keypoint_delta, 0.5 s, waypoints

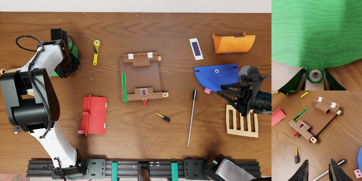R 279 554 186, -70 54 46, 65 21 73, 23. L -304 765 354, -17 98 13, 73 4 68, 20. Camera 786, 0 95 32, 100 0 0

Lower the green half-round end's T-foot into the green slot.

R500500500503501503497499497 L500469505488496507506499524
